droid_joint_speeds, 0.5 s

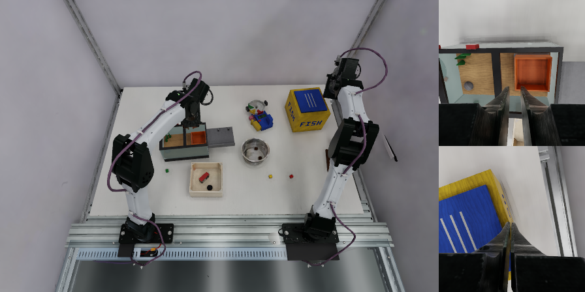R joints -15 127 115 -32 -1 -1, 563 -450 160, 71 -17 -69, -23 -97 0, 0. L joints -28 110 99 -56 -20 -28, 399 147 165, 50 13 -86, 10 -99 -9, 11. Camera -177 15 966, 51 2 -86, 0 -100 -2

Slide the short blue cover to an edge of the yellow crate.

[0.00, -0.01, -0.01, 0.00, 0.00, 0.00, 1.00, 0.00, 0.00, 0.00, 0.00, 0.00, 0.00, 0.87]
